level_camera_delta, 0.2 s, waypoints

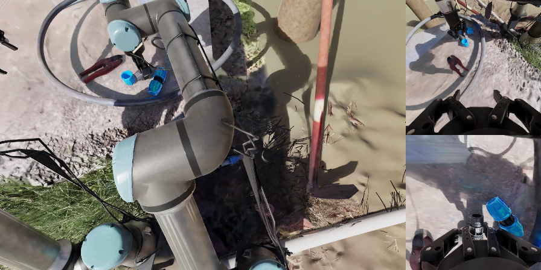R -309 641 576, -8 100 -5, 54 -1 -84, 39. L -698 472 519, 34 94 8, -17 14 -97, 88. Camera 1033, -10 90 41, 99 11 0

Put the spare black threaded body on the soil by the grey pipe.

R500433500500499500461 L500500500500500500500
